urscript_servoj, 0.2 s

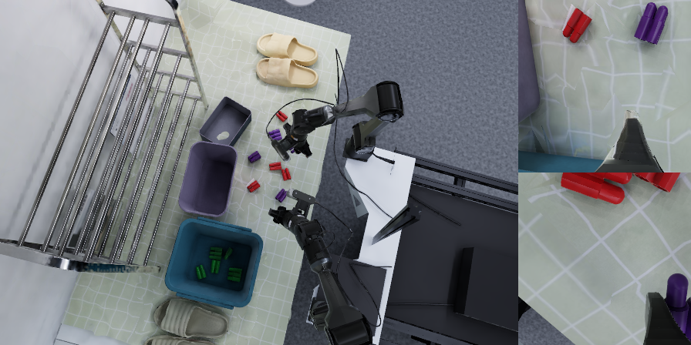R joints 16 83 -45 3 55 -34, 219 -228 61, -1 0 -100, 77 -64 -1, 28. L joints -56 79 -59 8 49 33, 202 36 154, 30 -27 -91, -94 6 -32, 43. Camera 239 219 1309, 6 -25 -97, -97 -26 0
servoj([0.2851, 1.4544, -0.7848, 0.0467, 0.9586, -0.5995]) # right
rq_move(183) # right
servoj([-0.9823, 1.3810, -1.0286, 0.1448, 0.8603, 0.5795]) # left
rq_move(147) # left

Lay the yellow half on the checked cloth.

servoj([0.2874, 1.4251, -0.8281, 0.0366, 1.0312, -0.5831]) # right
rq_move(255) # right
servoj([-1.1587, 1.4376, -0.9453, 0.0739, 0.6523, 0.5031]) # left
rq_move(146) # left
